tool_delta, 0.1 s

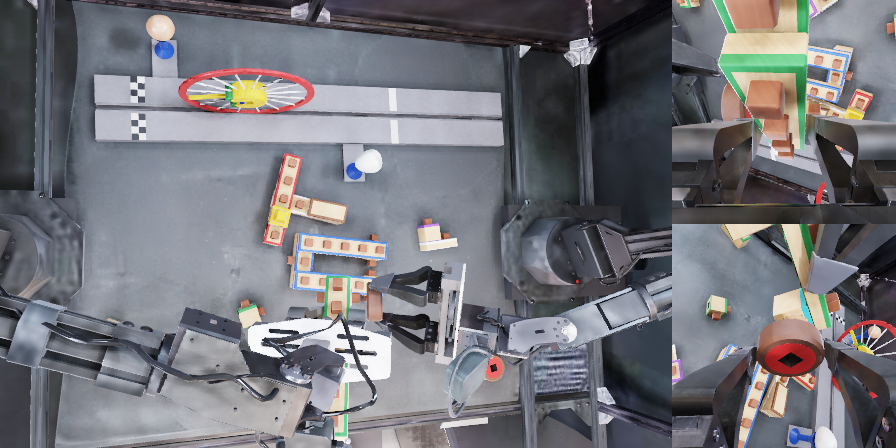R 231 620 -56, -86 49 13, -22 -60 77, 51. L 165 595 -69, 43 89 16, -90 43 5, 32. Camera 870, 27 96 7, 96 -27 0

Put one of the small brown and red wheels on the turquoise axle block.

R499502501499500501458 L500500500500500500468
